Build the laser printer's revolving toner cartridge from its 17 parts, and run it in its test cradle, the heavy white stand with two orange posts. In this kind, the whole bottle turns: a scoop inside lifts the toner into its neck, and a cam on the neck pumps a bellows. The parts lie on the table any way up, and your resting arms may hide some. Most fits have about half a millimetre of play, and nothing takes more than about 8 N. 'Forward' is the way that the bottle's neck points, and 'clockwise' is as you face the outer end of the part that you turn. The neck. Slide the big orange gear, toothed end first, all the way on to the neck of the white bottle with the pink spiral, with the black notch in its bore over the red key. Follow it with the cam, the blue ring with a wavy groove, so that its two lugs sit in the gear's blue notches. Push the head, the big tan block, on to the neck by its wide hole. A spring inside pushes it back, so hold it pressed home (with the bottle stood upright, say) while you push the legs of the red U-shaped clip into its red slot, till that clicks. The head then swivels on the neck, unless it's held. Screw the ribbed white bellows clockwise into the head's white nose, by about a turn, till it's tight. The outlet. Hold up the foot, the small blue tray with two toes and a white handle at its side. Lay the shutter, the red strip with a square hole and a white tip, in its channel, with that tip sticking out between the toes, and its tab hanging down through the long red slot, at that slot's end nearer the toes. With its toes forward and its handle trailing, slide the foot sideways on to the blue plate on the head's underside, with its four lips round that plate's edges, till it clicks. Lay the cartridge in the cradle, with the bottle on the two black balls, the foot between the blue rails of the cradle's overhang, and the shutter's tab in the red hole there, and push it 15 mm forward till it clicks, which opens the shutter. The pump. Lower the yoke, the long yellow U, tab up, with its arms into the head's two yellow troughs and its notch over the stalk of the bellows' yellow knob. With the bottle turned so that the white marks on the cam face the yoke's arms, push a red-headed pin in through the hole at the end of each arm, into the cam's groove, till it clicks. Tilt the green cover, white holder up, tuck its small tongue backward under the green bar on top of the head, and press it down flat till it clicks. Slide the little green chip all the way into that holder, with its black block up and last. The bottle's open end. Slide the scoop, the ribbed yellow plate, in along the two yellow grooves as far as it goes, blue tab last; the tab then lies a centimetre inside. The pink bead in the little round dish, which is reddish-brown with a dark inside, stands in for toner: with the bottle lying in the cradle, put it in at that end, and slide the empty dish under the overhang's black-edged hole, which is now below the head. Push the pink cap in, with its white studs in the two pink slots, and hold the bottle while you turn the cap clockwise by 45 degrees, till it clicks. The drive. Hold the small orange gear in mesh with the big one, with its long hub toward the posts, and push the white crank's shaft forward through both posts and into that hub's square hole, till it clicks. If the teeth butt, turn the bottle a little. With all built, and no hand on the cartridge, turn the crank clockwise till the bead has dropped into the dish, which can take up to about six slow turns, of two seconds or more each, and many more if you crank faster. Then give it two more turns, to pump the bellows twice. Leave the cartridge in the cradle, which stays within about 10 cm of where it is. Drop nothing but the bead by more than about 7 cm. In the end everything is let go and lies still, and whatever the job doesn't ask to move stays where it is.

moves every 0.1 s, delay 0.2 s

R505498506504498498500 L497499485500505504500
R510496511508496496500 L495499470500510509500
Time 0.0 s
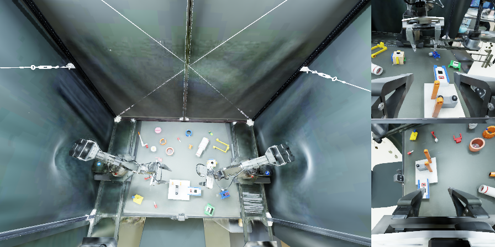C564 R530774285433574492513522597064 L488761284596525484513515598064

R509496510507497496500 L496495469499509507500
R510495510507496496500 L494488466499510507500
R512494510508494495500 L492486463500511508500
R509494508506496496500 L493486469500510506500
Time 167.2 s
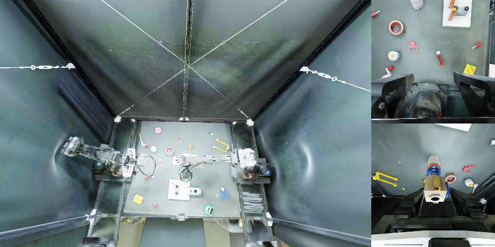C564 R507766311498597525400499493057 L440740296530595500501500600063

R502502501 L502507502502499503500
R502500501 L502507502502499503500
R502499501 L502507502501499503500
R502498501 L502507502501499503500
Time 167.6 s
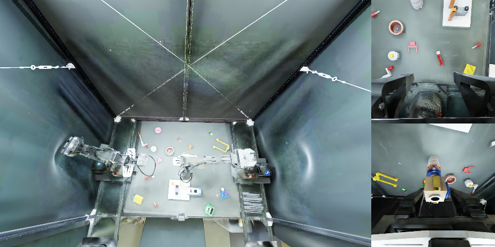C564 R507767310498597525400499493057 L440740296530595500501500600063

R502498501 L502507501501499503500
R502498501 L502507502502499503500
R502498501 L502507502502499503500
R502498501 L502507502501499503500
R502498501 L502507502501499503500
R501498501 L502507501501499503500
R501498501 L502507502502499503500
L502507502502499503500
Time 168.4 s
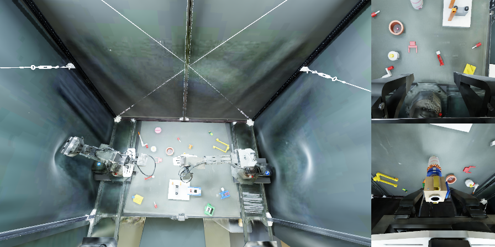C564 R507767310498597525400499493057 L440740296530595500501500600063

L502507502501499503500
L502507502501499503500
L502507501501499503500
L502507502502499503500
L502507502502499503500
L502507502501499503500
L502507502501499503500
L502507501501499503500
L502507502502499503500
L502507502502499503500
L502507502501499503500
L502507502501499503500
L502507501501499503500
L502507502502499503500
L502507502502499503500
R499500500 L502507502501499503500
L502507502501499503500
L502507501501499503500
L502507502502499503500
L502507502502499503500
L502507502501499503500
L502507502501499503500
L502507501501499503500
L502507502502499503500
L502507502502499503500
L502507502501499503500
L502507502501499503500
L502507501501499503500
L502507502502499503500
L502507502502499503500
L502507502501499503500
L502507502501499503500
L502507501501499503500
L502507502502499503500
L502507502502499503500
L502507502501499503500
L502507502501499503500
L502507501501499503500
L502507502502499503500
L502507502502499503500
L502507502501499503500
R501500501 L502507502501499503500
L502507501501499503500
L502507502502499503500
L502507502502499503500
L502507502501499503500
L502507502501499503500
L502507501501499503500
L502507502502499503500
L502507502502499503500
L502507502501499503500
L502507502501499503500
L502507501501499503500
L502507502502499503500
L502507502502499503500
L502507502501499503500
L502507502501499503500
L502507501501499503500
L502507502502499503500
L502507502502499503500
L502507502501499503500
L502507502501499503500
L502507501501499503500
L502507502502499503500
L502507502502499503500
L502507502501499503500
L502507502501499503500
L502507501501499503500
R500500499 L502507502502499503500
R499500498 L502507502502499503500
L502507502501499503500
L502507502501499503500
L502507501501499503500
L502507502502499503500
L502507502502499503500
L502507502501499503500
L502507502501499503500
L502507501501499503500
L502507502502499503500
L502507502502499503500
L502507502501499503500
L502507502501499503500
L502507501501499503500
L502507502502499503500
L502507502502499503500
L502507502501499503500
L502507502501499503500
L502507501501499503500
L502507502502499503500
L502507502502499503500
L502507502501499503500
L502507502501499503500
L502507501501499503500
L502507502502499503500
L502507502502499503500
R500504500 L502507502501499503500
R500507500 L502507502501499503500
R501508500 L502507501501499503500
R502512500 L502507502502499503500
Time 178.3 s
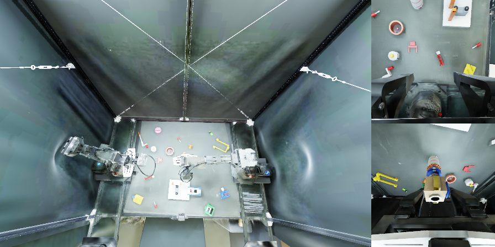C564 R507766310497597525400498494057 L440740296530595500501500600063

R503514500 L502507502502499503500
R504513500 L502507502501499503500
R504513500 L502507502501499503500
R504515500 L502507502501499503500
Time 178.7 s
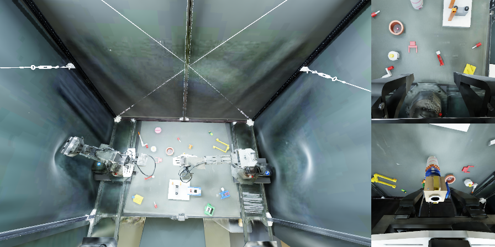C564 R507768310496597525400497493057 L440740296530595500501500600063

R500500500500500500490 L502507502502499503500
L502507502502499503500
L502507502501499503500
L502507502501499503500
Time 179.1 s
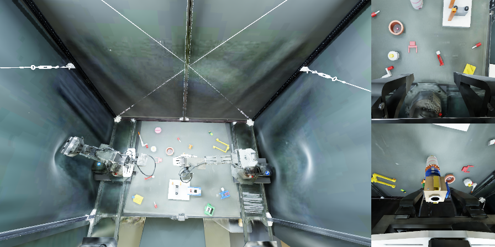C564 R506768310495596526400496493057 L440740296530595500501500600063

R500497500 L502507501501499503500
R500493500 L502507502502499503500
R500494500 L502507502502499503500
R501497500 L502507502501499503500
L502507502501499503500
L502507501501499503500
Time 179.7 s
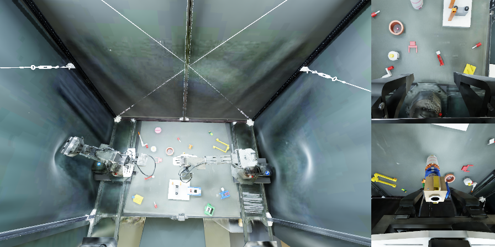C564 R506767310495596526400497494057 L440740296530595500501500600063

L502507502502499503500
L502507502502499503500
L502507502501499503500
L502507502501499503500
L502507501501499503500
L502507502502499503500
L502507502502499503500
L502507502501499503500
L502507502501499503500
L502507501501499503500
L502507502502499503500
L502507502502499503500
L502507502501499503500
L502507502501499503500
L502507501501499503500
L502507502502499503500
L502507502502499503500
L502507502501499503500
L502507502501499503500
L502507501501499503500
L502507502502499503500
R502496500500500499490 L502507502502499503500
R504490502500501497490 L502507502501499503500
R503494501 L502507502501499503500
R500500501 L502507501501499503500
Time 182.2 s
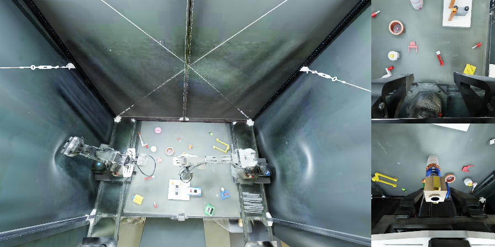C564 R507766310497597526400498493057 L440740296530595500501500600063

R498503501 L502507502502499503500
R498505501 L502507502502499503500
R499509501 L502507502501499503500
R500508501 L502507502501499503500
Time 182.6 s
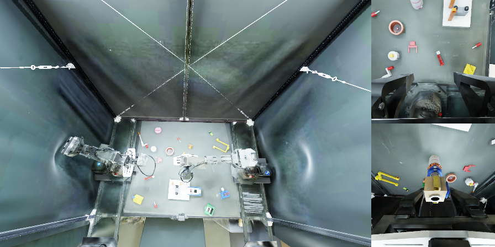C564 R508765310498597526400499494057 L440740296530595500501500600063

R500507501 L502507501501499503500
R500505501 L502507502502499503500
R501505501 L502507502502499503500
R501505501 L502507502501499503500
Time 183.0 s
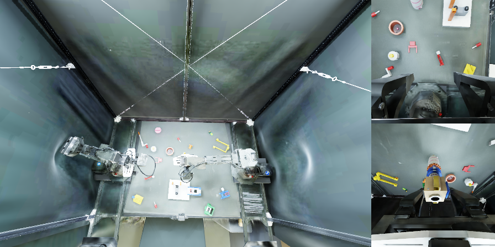C564 R508766310497597526400499493057 L440740296530595500501500600063

R501504501 L502507502501499503500
R501504501 L502507501501499503500
R501504501 L502507502502499503500
R501504501 L502507502502499503500
R501504501 L502507502501499503500
R500503501 L502507502501499503500
R500503501 L502507501501499503500
R500503501 L502507502502499503500
R500503501 L502507502502499503500
R500503501 L502507502501499503500
R500503501 L502507502501499503500
R500502501 L502507501501499503500
R500502501 L502507502502499503500
R500502501 L502507502502499503500
R500502501 L502507502501499503500
R500502501 L502507502501499503500
R500502501 L502507501501499503500
L502507502502499503500
L502507502502499503500
L502507502501499503500
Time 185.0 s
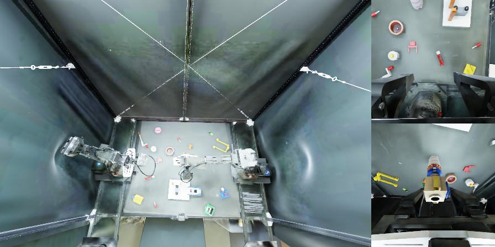C564 R508767310498597526400499494057 L440740296530595500501500600063

L502507502501499503500
R499501500 L502507501501499503500
R499503500 L502507502502499503500
R500504499 L502507502502499503500
R500504499 L502507502501499503500
R500504500 L502507502501499503500
R500503500 L502507501501499503500
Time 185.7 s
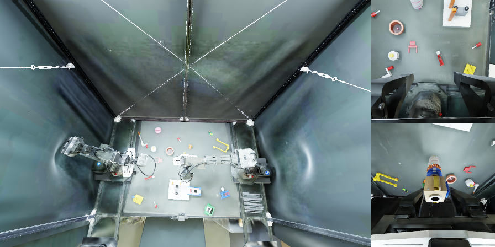C564 R508768310498597526400499493057 L440740296530595500501500600063

R500503499 L502507502502499503500
R500504499 L502507502502499503500
R500506500 L502507502501499503500
R500508500 L502507502501499503500
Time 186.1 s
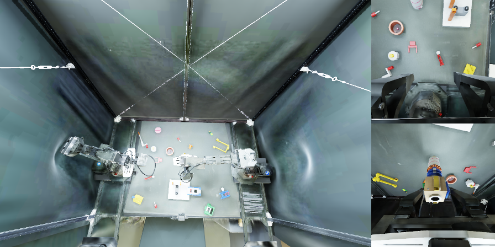C564 R508769310498597525400499494057 L440740296530595500501500600063

R500506500 L502507501501499503500
R500507499 L502507502502499503500
R500508499 L502507502502499503500
R500505499 L502507502501499503500
